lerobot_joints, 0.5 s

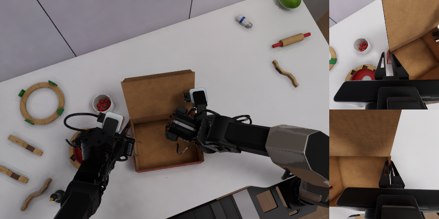R joints 48 114 -81 40 -26 57, 309 -97 55, 47 -10 -88, -22 -97 0, 5. L joints -32 100 -51 -12 -5 7, 356 100 91, 59 -47 -66, -63 -78 0, 15. Camera 171 51 843, 24 -9 -97, -36 -93 0
{"right_j1.pos": 48.3, "right_j2.pos": 114.5, "right_j3.pos": -81.3, "right_j4.pos": 39.7, "right_j5.pos": -25.9, "right_j6.pos": 57.3, "right_grip.pos": 5, "left_j1.pos": -31.7, "left_j2.pos": 99.9, "left_j3.pos": -50.5, "left_j4.pos": -11.9, "left_j5.pos": -5.1, "left_j6.pos": 6.6, "left_grip.pos": 16}

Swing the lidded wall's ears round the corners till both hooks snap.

{"right_j1.pos": 48.3, "right_j2.pos": 114.6, "right_j3.pos": -81.0, "right_j4.pos": 39.9, "right_j5.pos": -25.9, "right_j6.pos": 57.4, "right_grip.pos": 0, "left_j1.pos": -43.6, "left_j2.pos": 102.6, "left_j3.pos": -61.2, "left_j4.pos": 3.2, "left_j5.pos": 19.5, "left_j6.pos": -18.5, "left_grip.pos": 64}
